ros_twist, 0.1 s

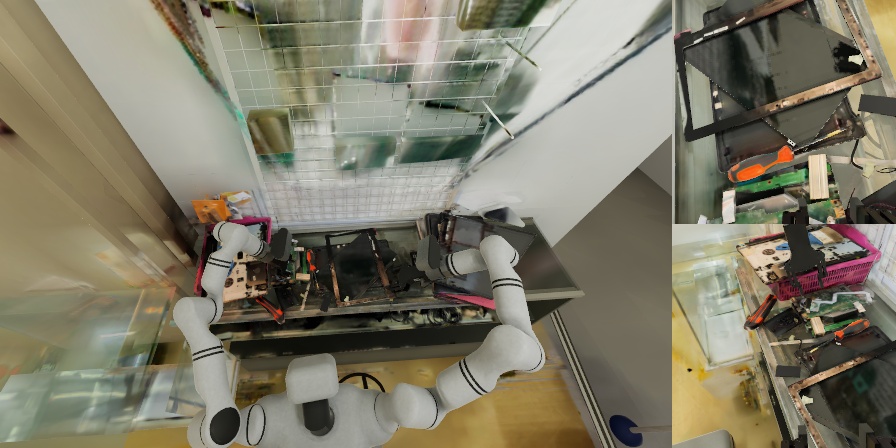R 338 -239 233, 22 65 -73, 95 -32 0, 48. L 474 98 131, 18 -35 -92, -95 17 -25, 43. Camera -52 -54 1022, 62 -3 -78, -8 -100 -3

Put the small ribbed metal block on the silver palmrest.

right_twist: {linear: {x: 0.000, y: 0.000, z: 0.000}, angular: {x: 0.00, y: 0.00, z: 0.00}}
right_gripper: {position: 0.048}
left_twist: {linear: {x: 0.019, y: -0.035, z: -0.088}, angular: {x: 0.00, y: 0.00, z: 0.00}}
left_gripper: {position: 0.042}
